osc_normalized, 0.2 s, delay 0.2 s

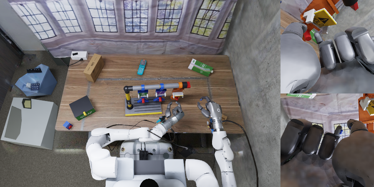R 425 -336 282, 68 51 -53, -72 61 -33, 16, tips -49 -148 236, -46 -170 235, -21 -141 139, -5 -146 136, 10 -155 126. L 444 -180 215, 99 2 10, 2 -100 3, 22, tips -45 147 226, -45 178 225, -19 148 133, 3 148 132, 18 157 122. Camera -38 34 1387, 43 1 -90, -1 -100 -2

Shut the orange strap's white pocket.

[-0.005, -0.017, -0.001, 0.014, 0.001, -0.020, 0.63, 0.000, 0.000, 0.000, 0.000, 0.000, 0.000, 0.000, 0.000, 0.000, 0.000, 0.000, 0.000, 0.000, 0.000, 0.000, 0.000, 0.000, 0.000, 0.000, 0.000, 0.000, 0.50, 0.000, 0.000, 0.000, 0.000, 0.000, 0.000, 0.000, 0.000, 0.000, 0.000, 0.000, 0.000, 0.000, 0.000, 0.000]
